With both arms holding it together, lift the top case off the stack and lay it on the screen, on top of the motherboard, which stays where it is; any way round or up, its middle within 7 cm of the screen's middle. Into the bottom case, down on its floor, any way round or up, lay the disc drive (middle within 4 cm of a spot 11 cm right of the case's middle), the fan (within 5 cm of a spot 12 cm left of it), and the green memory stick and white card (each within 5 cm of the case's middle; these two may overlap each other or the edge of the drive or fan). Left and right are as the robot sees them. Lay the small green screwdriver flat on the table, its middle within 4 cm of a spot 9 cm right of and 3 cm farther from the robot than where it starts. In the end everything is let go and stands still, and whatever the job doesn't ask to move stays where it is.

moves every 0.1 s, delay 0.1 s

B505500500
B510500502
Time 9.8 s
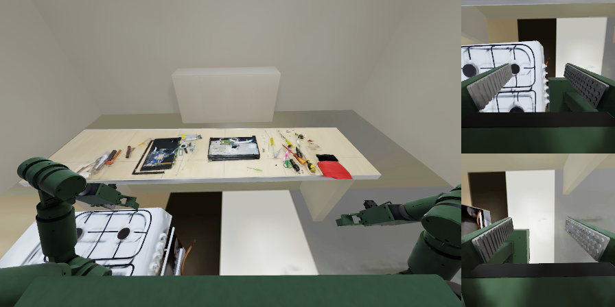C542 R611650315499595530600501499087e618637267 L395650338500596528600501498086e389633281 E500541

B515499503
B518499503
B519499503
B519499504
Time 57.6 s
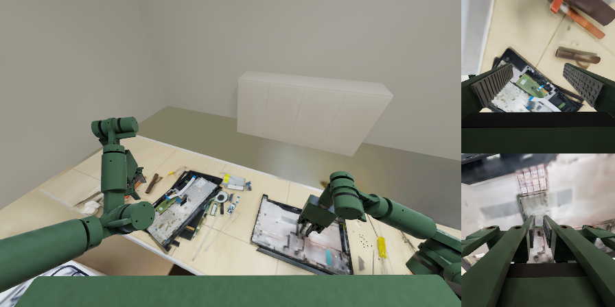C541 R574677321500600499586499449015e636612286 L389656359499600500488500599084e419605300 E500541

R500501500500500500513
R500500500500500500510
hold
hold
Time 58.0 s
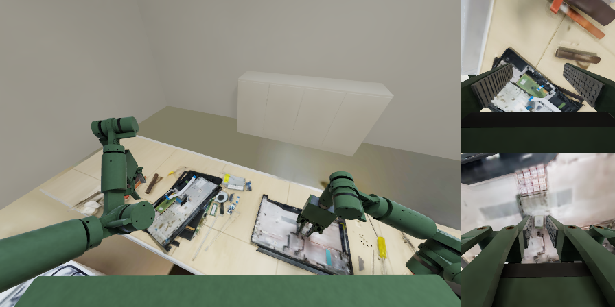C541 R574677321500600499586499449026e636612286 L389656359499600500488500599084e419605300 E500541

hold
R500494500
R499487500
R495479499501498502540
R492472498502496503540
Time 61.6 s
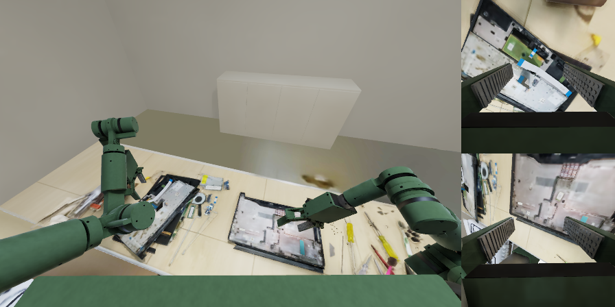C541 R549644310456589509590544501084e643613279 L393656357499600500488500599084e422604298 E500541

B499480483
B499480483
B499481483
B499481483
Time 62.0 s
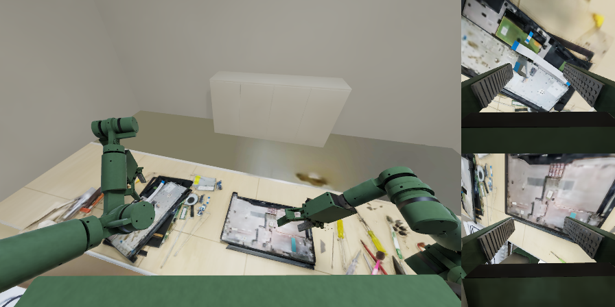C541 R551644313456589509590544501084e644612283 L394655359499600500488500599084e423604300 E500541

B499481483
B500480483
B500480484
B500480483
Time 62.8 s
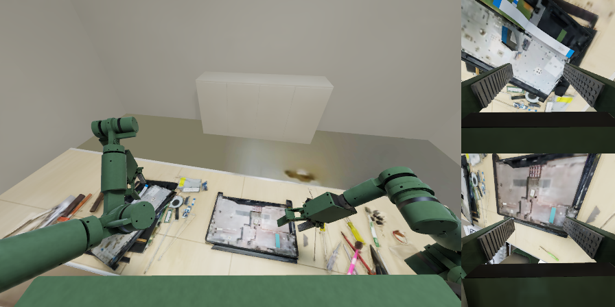C542 R547643314456589509590544500084e640612283 L390655361499600500489500599084e419603302 E500541

B500481483
B500480483
B500480483
B500480483
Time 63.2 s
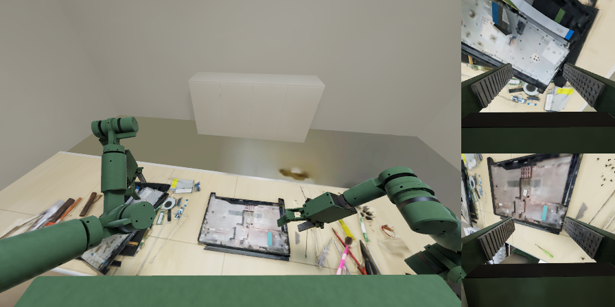C542 R548644313456589509590544500084e642612282 L392655361499600500489500599084e421604301 E500541

B499480483
B499481483
B499481483
B499481483
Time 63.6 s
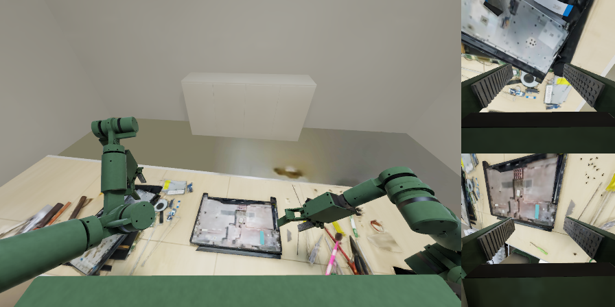C542 R548646312456589509590544500084e641615281 L392658361499600500490500599084e421606302 E500541

B500481483
B500480483
B500480483
B500480483
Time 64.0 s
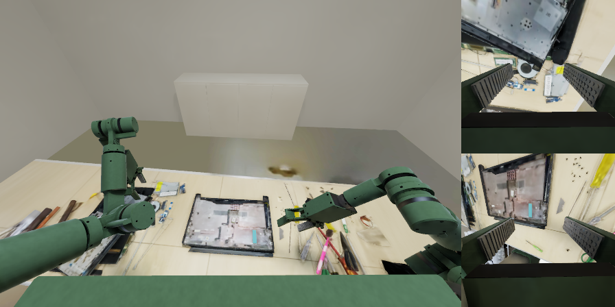C542 R550646312456589508590544501084e644614283 L393657358499600500488500599084e423606299 E500541

B499480483
B499481483
B499481483
B500481483
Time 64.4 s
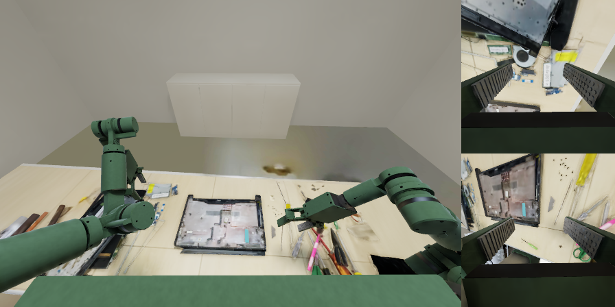C542 R545644312456589509590544500084e638613282 L388656360499600500489500599084e417604301 E500541

B500481484
B500481484
B499481483
B500485488
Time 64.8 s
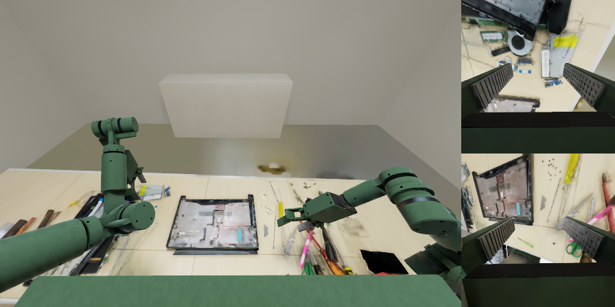C543 R551648308456589509590544500084e644616277 L395659356499600500489500599084e424608297 E500541

B500490492
B500495496
hold
hold
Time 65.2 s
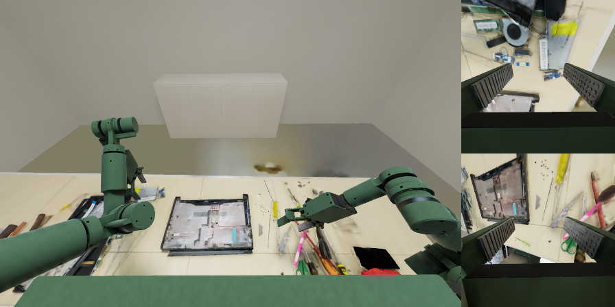C542 R548646314456589509590544501084e642614284 L392657361499600500488500599084e421605302 E500541

hold
L502504503
L503507506
L506515512500502500500
L508522518500503500500
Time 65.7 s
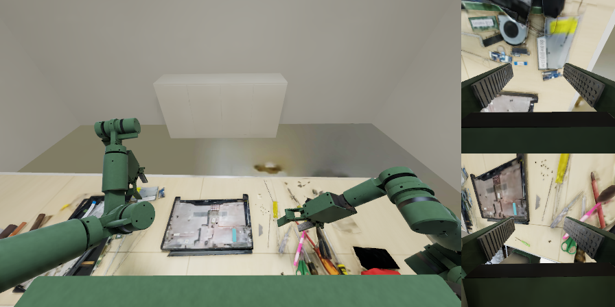C542 R548646314456589509590544501084e642614284 L393660363499600500489500599084e421605302 E500541

L509523518500503499500
L509523518500503499500
L506517513500502500500
L503510508499502500500
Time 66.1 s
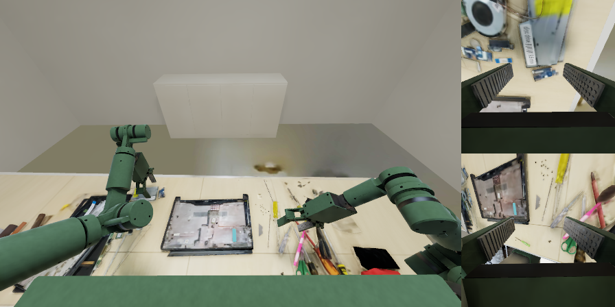C542 R548646314456589509590544501084e642614284 L396669371500600500494500600084e419605303 E500541

L501504504
hold
hold
hold
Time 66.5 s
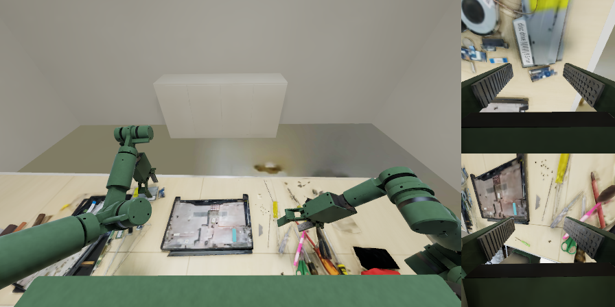C542 R548646314456589509590544501084e642614284 L397671372500600499495501600084e418604303 E500541

L500504500501499501500
L500508500
L501517499
L500523499
L500520499
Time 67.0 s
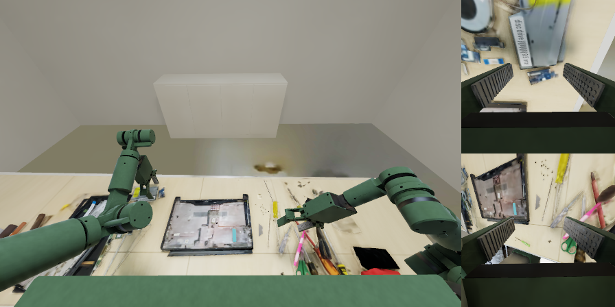C542 R548646314456589509590544501084e642614284 L397676373499600500494500600084e418606302 E500541

L500516499
L500511499
L500508499
L500504500
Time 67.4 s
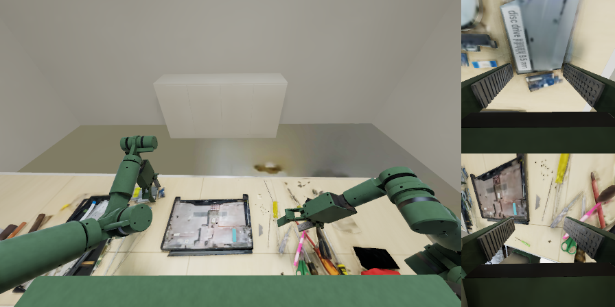C542 R548646314456589509590544501084e642614284 L397682372499600500494500600084e418608301 E500541

hold
hold
hold
L500500500500499500480
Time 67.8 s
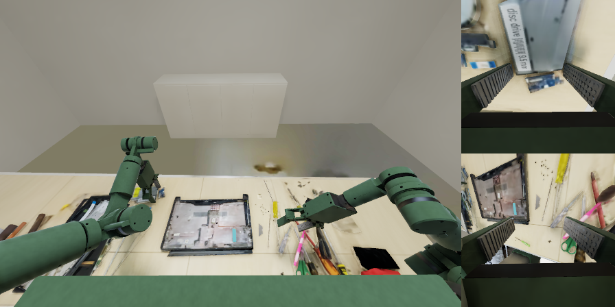C542 R548646314456589509590544501084e642614284 L397682372499600500494500600084e418608301 E500541

L500500500500499500480
L500501500500500500486
L500500500500500500488
L500498500499500500488
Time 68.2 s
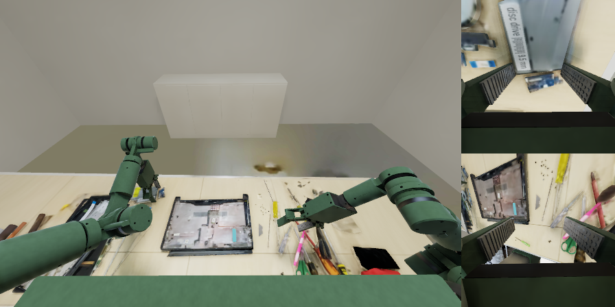C542 R548646314456589509590544501084e642614284 L397682372499600500494500600078e418608301 E500541

L500499501500500500488
hold
hold
hold
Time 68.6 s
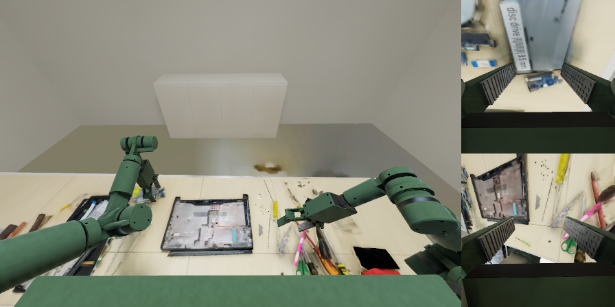C542 R548646314456589509590544501084e642614284 L397682373499600500493500600078e418608301 E500541

hold
L500497500500500498490
L500494500500500495490
L501493500500500495490
L502493500501500496490
